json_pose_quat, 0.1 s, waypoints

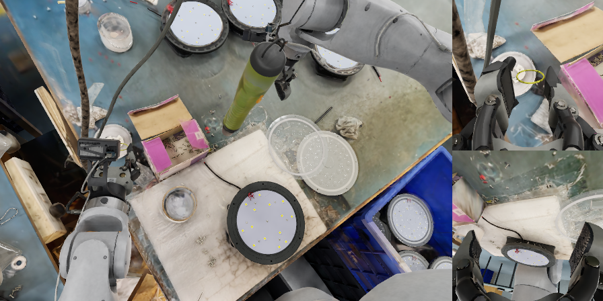R 506 -198 122, -12 25 -96, -38 -91 -19, 105. L 552 158 93, 76 -48 -43, -53 -85 0, 29. Camera 329 166 748, 14 -31 -94, -53 -82 19
{"right": {"position": [0.506, -0.198, 0.122], "rotation": [0.115, -0.973, 0.183, 0.084], "gripper": 0.105}, "left": {"position": [0.552, 0.158, 0.093], "rotation": [0.147, 0.813, -0.235, 0.512], "gripper": 0.029}}

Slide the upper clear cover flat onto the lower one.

{"right": {"position": [0.483, -0.209, 0.112], "rotation": [0.094, -0.962, 0.237, 0.096], "gripper": 0.110}, "left": {"position": [0.560, 0.167, 0.075], "rotation": [0.123, 0.822, -0.192, 0.523], "gripper": 0.024}}
